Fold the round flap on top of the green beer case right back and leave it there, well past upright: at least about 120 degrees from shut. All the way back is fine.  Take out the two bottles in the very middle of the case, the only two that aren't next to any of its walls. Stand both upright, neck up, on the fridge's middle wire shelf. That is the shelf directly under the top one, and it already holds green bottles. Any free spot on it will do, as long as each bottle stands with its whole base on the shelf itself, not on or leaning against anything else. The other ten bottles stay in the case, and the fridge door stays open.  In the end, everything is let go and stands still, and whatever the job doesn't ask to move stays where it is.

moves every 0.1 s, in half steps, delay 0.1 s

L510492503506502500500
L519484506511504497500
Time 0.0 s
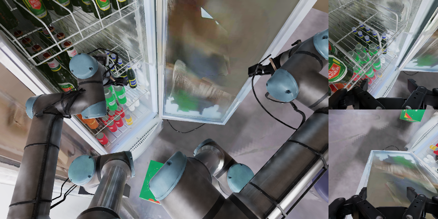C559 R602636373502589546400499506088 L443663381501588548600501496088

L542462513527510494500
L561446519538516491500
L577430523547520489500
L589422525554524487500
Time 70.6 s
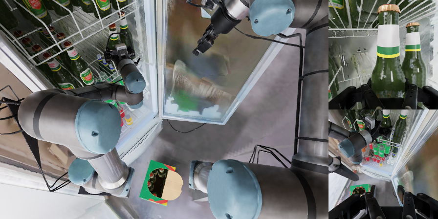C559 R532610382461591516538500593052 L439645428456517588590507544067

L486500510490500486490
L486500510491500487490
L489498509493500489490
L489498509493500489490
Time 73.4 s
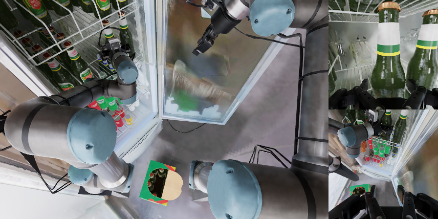C559 R532610382461590516538500593053 L435648432459531586590501543087

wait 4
L524490463
L569476385
L601466305
L590472321
L576474325
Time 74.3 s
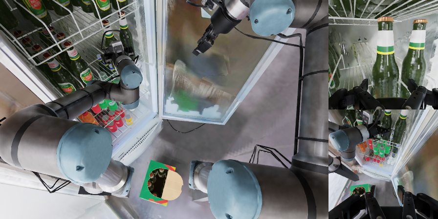C559 R532610382461590516538500593053 L442645421459531586590501543087

L547484380
L528492423
L513498456
L506502479
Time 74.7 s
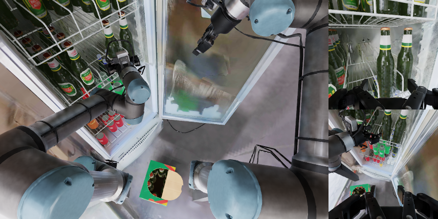C559 R532610382461590516538500593053 L449642404459531586590500543087

L503502490
hold
L499504504
L498504506
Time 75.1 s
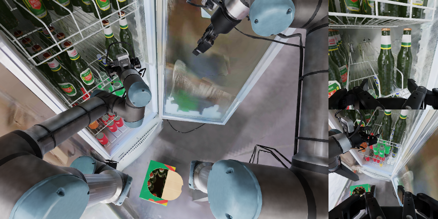C559 R532610382461590516538500593053 L450642402459531586590501543087

L498504508
L498504508
L498504508
L498504508
L498502508
L499502504
hold
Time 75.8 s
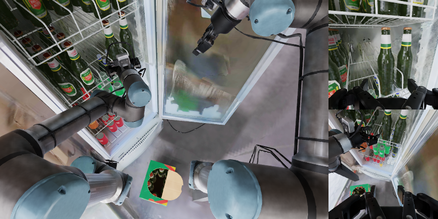C559 R532610382461590516538500593053 L449643402459531586590501543087

hold
hold
hold
hold
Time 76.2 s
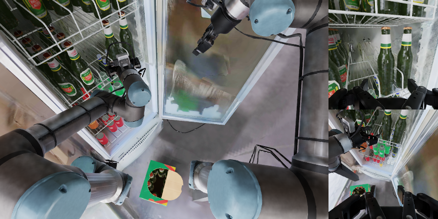C559 R532610382461590516538500593053 L449643402459531586590501543087

hold
hold
hold
hold
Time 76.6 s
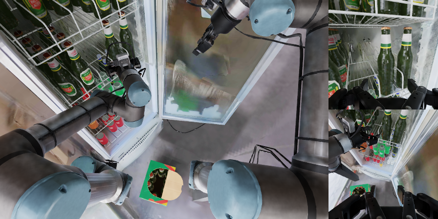C559 R532610382461590516538500593053 L449643402459531586590501543087

hold
hold
hold
hold
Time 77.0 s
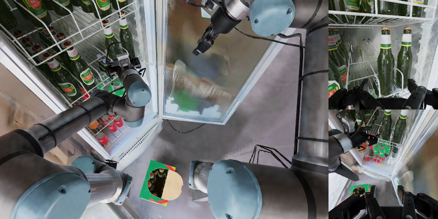C559 R532610382461590516538500593053 L449643402459531586590501543087

done
